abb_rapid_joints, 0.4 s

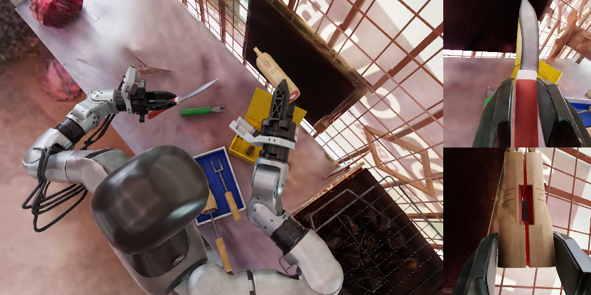R joints -94 -52 74 -38 -36 57 16, 338 42 326, 76 63 15, -32 17 93, 42. L joints 37 47 32 -15 -71 2 -57, 189 242 131, 80 -60 -2, -56 -75 35, 18. Camera 89 -77 867, 16 20 -97, 78 -63 0
T_ROB_R: MoveAbsJ [-93.9,-51.9,73.5,-38.4,-35.8,56.5,16.5], vmax, fine, tool0;
T_ROB_R: g_MoveTo 41.9;
T_ROB_L: MoveAbsJ [36.7,47.5,31.5,-14.8,-71.4,2.1,-57.3], vmax, fine, tool0;
T_ROB_L: g_MoveTo 18.4;

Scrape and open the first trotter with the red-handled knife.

T_ROB_R: MoveAbsJ [-80.4,-61.9,55.2,-44.9,-18.2,51.2,10.8], vmax, fine, tool0;
T_ROB_R: g_MoveTo 0.0;
T_ROB_L: MoveAbsJ [37.7,52.2,32.5,-10.8,-62.4,1.8,-52.7], vmax, fine, tool0;
T_ROB_L: g_MoveTo 0.0;
